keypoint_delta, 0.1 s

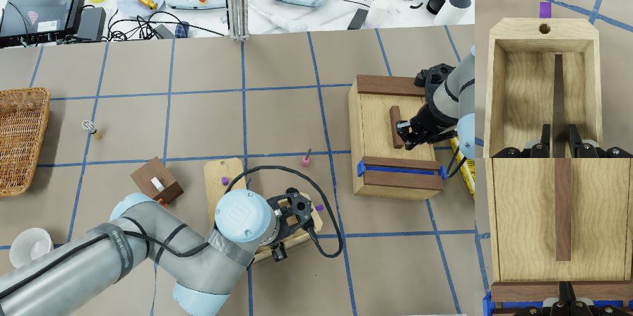R 384 668 331, 0 100 0, 99 0 -10, 2. L 57 732 136, 23 97 9, 37 0 -93, 21. Camera 817, -4 91 41, 100 4 0

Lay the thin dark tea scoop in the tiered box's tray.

R500500500504500500495500500 L497491499502501494496501506
